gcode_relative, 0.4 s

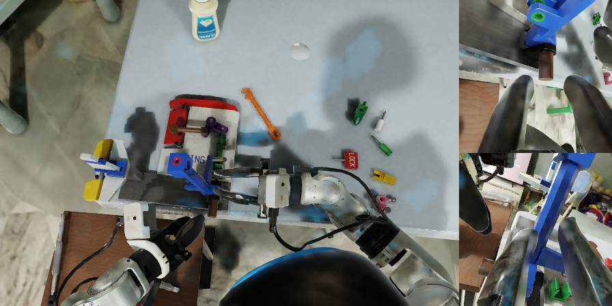R 266 -4 92, 40 92 -4, 87 -36 34, 26. L 228 57 62, 43 -75 -50, -29 -65 70, 23. Camera 111 33 661, 33 -11 -94, -32 -95 0

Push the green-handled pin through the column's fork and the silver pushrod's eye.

T1 G91 G1 X6.4 Y-18.4 Z5.5 A-29.3 B-21.5 C16.7 S25.5
T2 G91 G1 X0.0 Y0.0 Z0.0 A0.0 B0.0 C0.0 S23.6
